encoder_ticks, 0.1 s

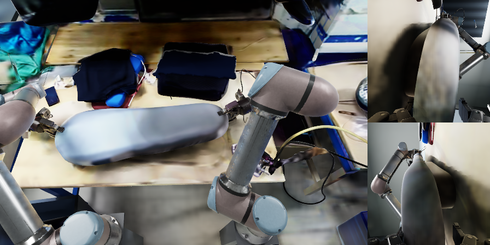R joints 60 -49 95 -54 -50 99, 468 -226 78, -34 93 -11, -1 -12 -99, 67. L joints 119 -36 69 -40 -129 -97, 437 507 80, -38 -92 -10, 1 -12 99, 66. Camera -103 -20 1004, 52 -3 -86, -7 -100 -1
2729,1495,3127,1428,1480,3170,67,3400,1642,2831,1587,580,947,66

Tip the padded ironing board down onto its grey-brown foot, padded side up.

2730,1500,3127,1422,1479,3178,27,3401,1651,2829,1589,581,948,25
